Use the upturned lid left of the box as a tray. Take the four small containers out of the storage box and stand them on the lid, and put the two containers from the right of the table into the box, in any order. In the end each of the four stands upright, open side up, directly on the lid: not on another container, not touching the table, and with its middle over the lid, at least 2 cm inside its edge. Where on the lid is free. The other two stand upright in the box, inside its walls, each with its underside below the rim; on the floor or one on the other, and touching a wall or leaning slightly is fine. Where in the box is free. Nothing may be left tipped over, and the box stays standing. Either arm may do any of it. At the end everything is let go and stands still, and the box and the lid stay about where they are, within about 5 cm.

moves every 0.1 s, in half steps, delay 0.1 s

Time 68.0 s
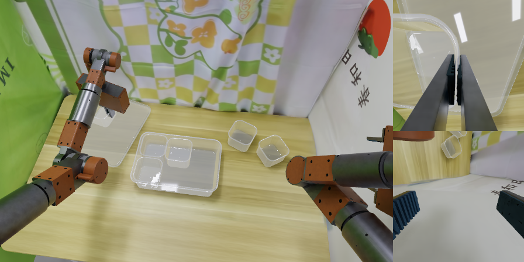C558 R593646321507583556510444582088e556646315 L422726408496600502592505461001e423665330

L500512498
L500506500500500500529
L500500500500500500529
L500500500500500500521
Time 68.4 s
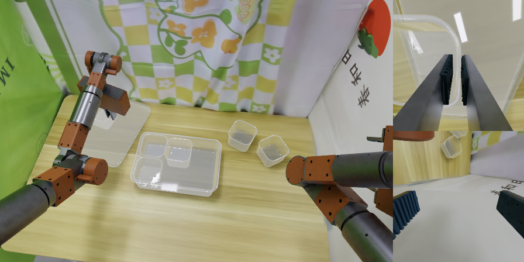C558 R593646321507583556510444582088e556646315 L422729408495600502592505461015e423666329

L500500500500500500508
hold
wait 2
L500488500
L500476500
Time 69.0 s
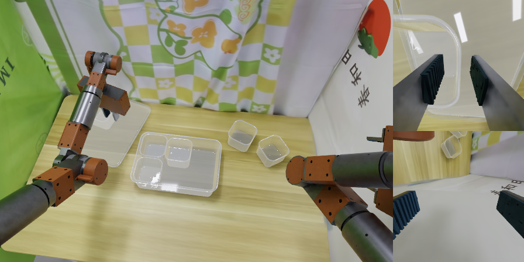C558 R593646321507583556510444582088e556646315 L422728408495600502592505461030e423666329

L500472502
L502472502
L500474500
L500474500
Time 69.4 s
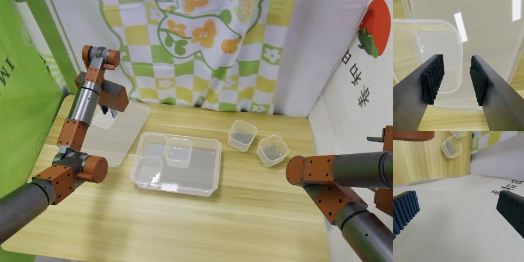C558 R593646321507583556510444582088e556646315 L422723408495600502592505461030e423664330

L500474502
L500472502
L500472500
L500474500
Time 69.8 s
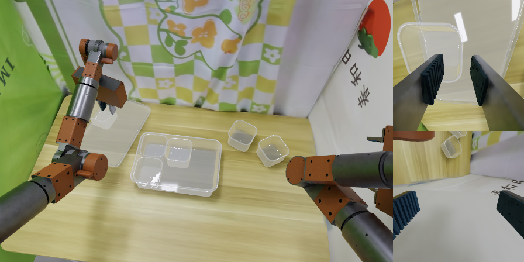C558 R593646321507583556510444582088e556646315 L421717408495600502592505461030e423663331

L500486502
L502496502
hold
hold
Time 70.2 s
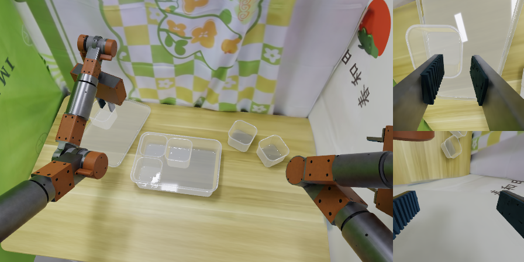C558 R593646321507583556510444582088e556646315 L422714408495600502592505461030e423662331

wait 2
L504498501e500502500
L519496504502498500500e502502500
L535492506506494499500e504504498
L553488505506492499500e506504497
L571486503506492499500e506500499
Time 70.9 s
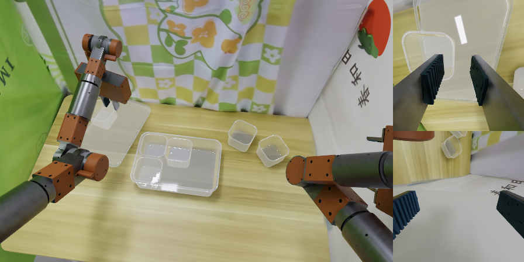C558 R593646321507583556510444582088e556646315 L427713409496600504593506465030e424662331

L587484499508492499500e508502499
L597488490508492497500e510502497
L606492478505492495500e512502498
L611498466502492498500e512498498
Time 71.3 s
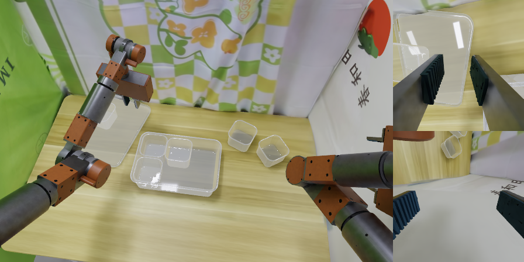C558 R593646321507583556510444582088e556646315 L447710408498600509596505472030e426662331

L615504453500492498500e514498498
L610510442500492498500e514500496
L604516430496492501500e514502496
L593522422494492501500e516500496
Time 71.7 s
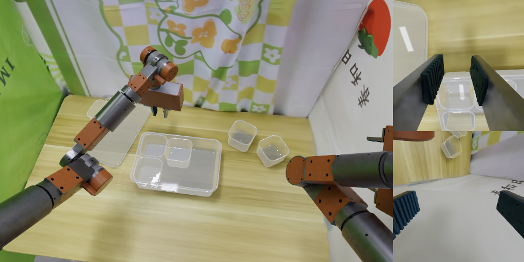C558 R593646321507583556510444582088e556646315 L472711396499600508598503479030e429662330

L580524419494494503500e513504494
L567526421495494505500e513502494
L551526427494494503500e510502497
L536522437494496503500e508502497
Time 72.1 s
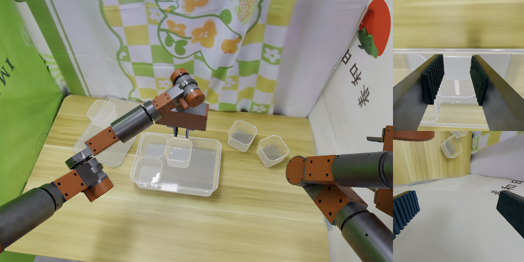C558 R593646321507583556510444582088e556646315 L489716379497600504599503484030e432662330

L524518453495498505500e508500497
L515510474e508498499
L505502491e502500500
hold
